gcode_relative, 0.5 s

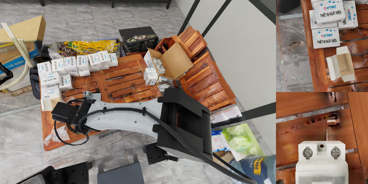R 217 64 32, 37 -3 -93, -7 -100 0, 60. L 276 277 306, 48 -1 -88, 0 -100 1, 98. Camera 47 -5 583, 40 -24 -88, -24 -96 15

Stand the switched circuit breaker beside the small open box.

T1 G91 G1 X-0.5 Y-1.5 Z-1.7 A-0.1 B0.0 C0.0 S21.1
T2 G91 G1 X0.0 Y0.0 Z0.0 A0.0 B0.0 C0.0 S98.2
